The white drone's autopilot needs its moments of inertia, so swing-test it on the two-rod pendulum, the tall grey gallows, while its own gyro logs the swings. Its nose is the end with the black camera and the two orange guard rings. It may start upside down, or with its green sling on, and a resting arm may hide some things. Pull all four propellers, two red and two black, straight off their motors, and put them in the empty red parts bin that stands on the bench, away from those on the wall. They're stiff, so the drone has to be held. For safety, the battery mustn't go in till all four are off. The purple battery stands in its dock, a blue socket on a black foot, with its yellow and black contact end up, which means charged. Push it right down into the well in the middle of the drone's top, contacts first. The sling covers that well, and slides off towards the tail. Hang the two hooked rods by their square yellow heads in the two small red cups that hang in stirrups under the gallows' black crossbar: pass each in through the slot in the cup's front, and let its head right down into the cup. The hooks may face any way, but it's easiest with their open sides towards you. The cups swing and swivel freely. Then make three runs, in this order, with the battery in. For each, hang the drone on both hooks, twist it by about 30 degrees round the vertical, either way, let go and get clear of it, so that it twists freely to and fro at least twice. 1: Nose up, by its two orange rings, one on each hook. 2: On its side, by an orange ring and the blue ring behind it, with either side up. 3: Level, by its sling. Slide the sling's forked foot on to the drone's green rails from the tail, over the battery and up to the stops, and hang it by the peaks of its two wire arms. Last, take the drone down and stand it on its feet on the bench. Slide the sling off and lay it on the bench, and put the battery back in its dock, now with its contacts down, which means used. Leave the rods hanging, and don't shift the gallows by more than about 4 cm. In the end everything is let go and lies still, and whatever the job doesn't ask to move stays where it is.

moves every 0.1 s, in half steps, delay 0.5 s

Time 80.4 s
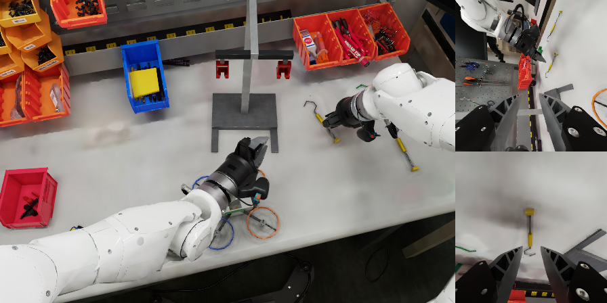C562 R570718393481591537412500453029e605616297 L521688357557527577495595471027e431617263

L514504501502504500500
L506502501
hold
hold
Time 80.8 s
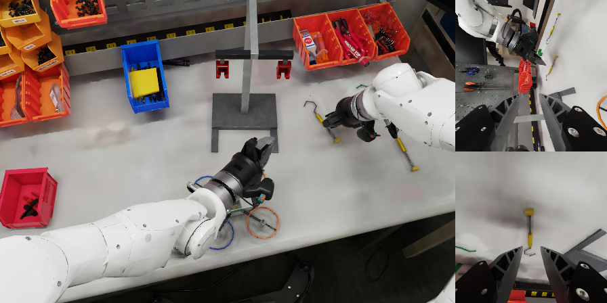C562 R570718393481591537412500453029e605616297 L525689358560525576493596473027e433618266

hold
hold
R497518505
R495534513
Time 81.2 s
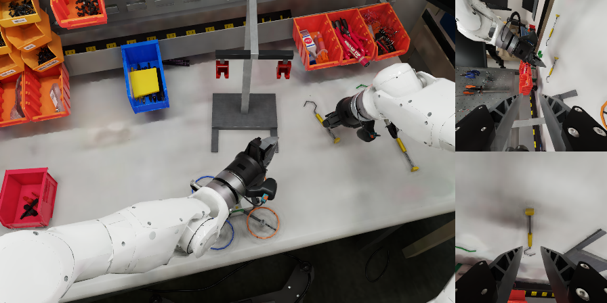C562 R570718393481591537412500453029e605616297 L527689358561525575492596475027e434618267

R497542514
R499534514
R498528510502500500500
R499516506
R501514504
R501512506
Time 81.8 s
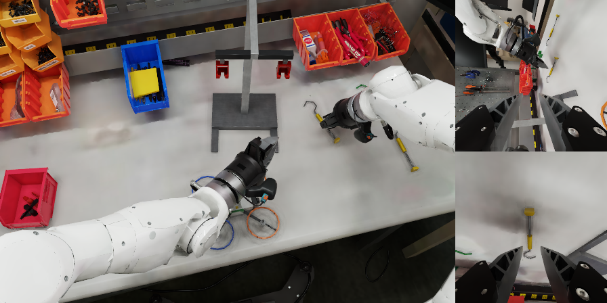C562 R569723395481591537412500453029e604618299 L527689358561524575492596475027e434618267

R501514506
R497514505
R497514505
R499514506
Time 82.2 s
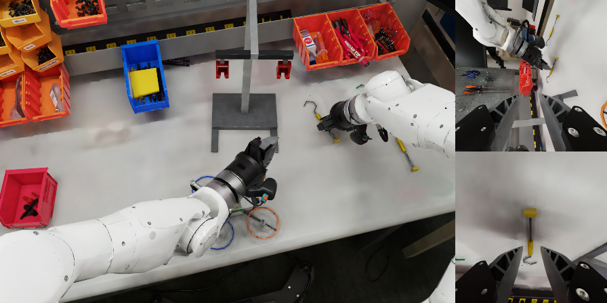C562 R568727397481591537412500453029e603621302 L527689358561525575492596475027e434618267

R501508504
R500502502500500500470
R500500502502500500470
R500500502502500500485
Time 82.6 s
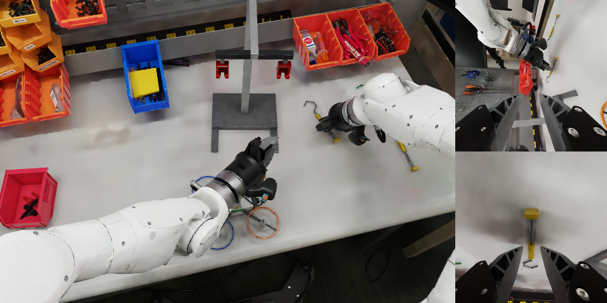C562 R568730398481591537412500453029e602623303 L527689358561525575492596475027e434618267

R502500500500500500490
R502500499500500500490
R502500500500500500490
hold
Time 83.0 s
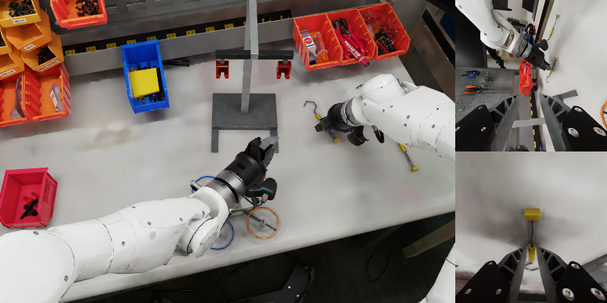C562 R568731398481591537412500453013e602624304 L527689358561525575492596475027e434618267

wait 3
R500462500
R500422500
R485408492502490500490
R474422478502480500490
R464444463502474500490
R459454457502470500490
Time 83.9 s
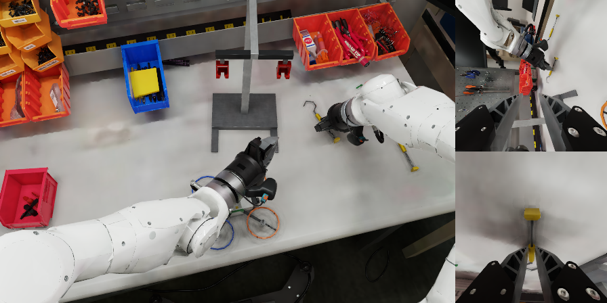C562 R568731399480591538412500453011e602624304 L527689358561525575492596475027e434618267

R465470463501476502490
R467470466501476502490
R463466456500470500490
R467468466500476500490
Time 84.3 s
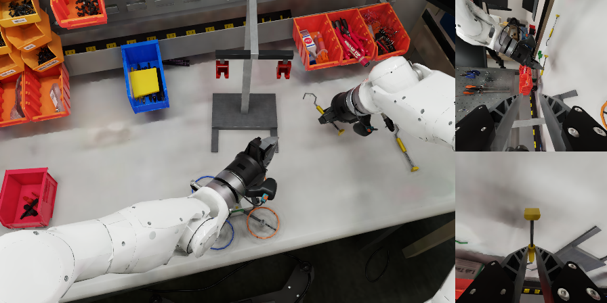C562 R565715395477591535417500445011e603616298 L527689358561525575492596475027e434618267

R465468465502476500490e510490484
R459466457502470500490e510490482
R461468464501476502490
R465468465501476502490
